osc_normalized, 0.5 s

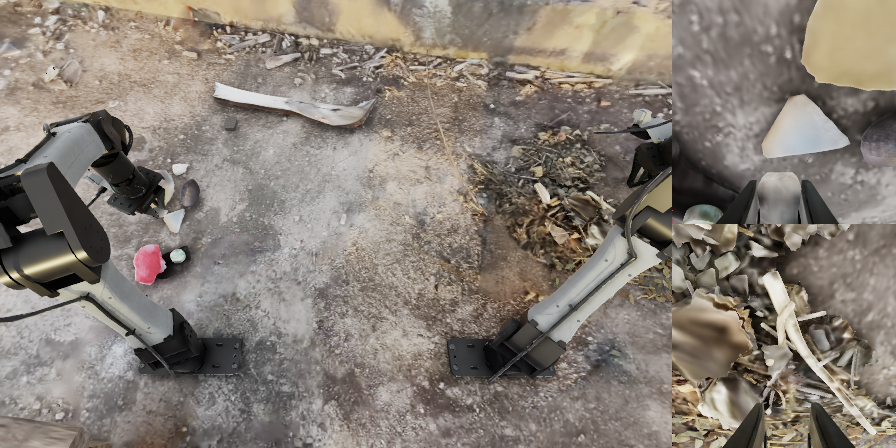R 331 -613 141, 1 -2 -100, 15 -99 2, 22. L 303 427 77, -2 0 -100, 92 -39 -2, 21. Camera -70 0 733, 46 2 -89, 1 -100 -2

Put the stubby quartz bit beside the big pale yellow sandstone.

[0.000, 0.000, 0.000, 0.000, 0.000, 0.000, 0.55, -0.012, 0.284, -0.183, -0.008, 0.005, 0.015, 0.72]
